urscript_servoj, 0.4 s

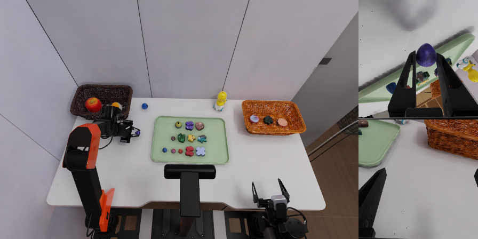R joints -1 2 -2 2 5 -11, 127 -319 125, 100 7 -6, 8 -98 19, 94. L joints -2 111 -64 15 -31 -85, 389 233 39, 35 -53 -77, 88 -9 47, 21. Camera -111 29 900, 56 0 -83, 2 -100 2
servoj([-0.0122, 0.0294, -0.0315, 0.0355, 0.0788, -0.1980]) # right
rq_move(0) # right
servoj([-0.0335, 1.9300, -1.1114, 0.2615, -0.5498, -1.4806]) # left
rq_move(197) # left

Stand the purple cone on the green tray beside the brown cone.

servoj([-0.1155, 1.8824, -1.0450, 0.1488, -0.4855, -1.2760]) # left
rq_move(255) # left
